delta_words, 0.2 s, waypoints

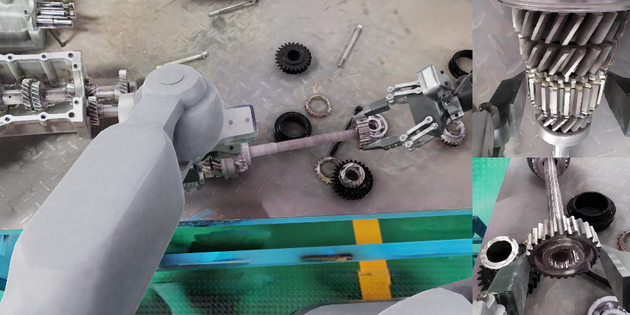R 215 640 344, -83 55 -11, -13 -1 99, 57. L -75 681 305, -5 96 26, 16 26 -95, 56. Camera 710, 0 91 42, 100 0 0

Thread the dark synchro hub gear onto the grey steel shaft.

R left 29 down 3 near 5 tipaway 0 close 40 L tipaway 0 close 40
